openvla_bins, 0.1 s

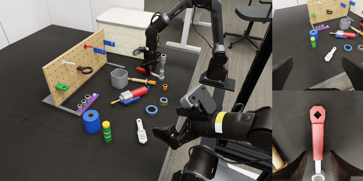R 77 -105 1094, 1 79 62, 60 -50 62, 44. L 87 79 523, -67 5 74, 67 -40 63, 100. Camera 639, 1 -77 -64

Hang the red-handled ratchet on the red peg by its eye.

128 128 128 128 128 128 113 128 128 128 128 128 128 255
